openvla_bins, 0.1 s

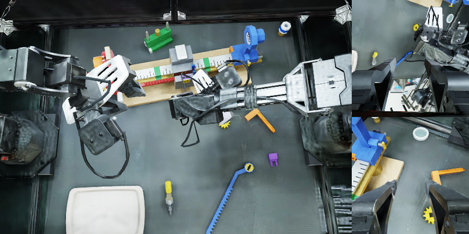R 160 -73 807, 72 -23 65, 48 85 -23, 42. L -86 -34 565, 51 16 84, 77 -52 -37, 43. Camera 885, 0 -27 -96

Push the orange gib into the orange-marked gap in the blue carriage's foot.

131 139 129 127 125 123 158 128 128 128 128 128 128 172
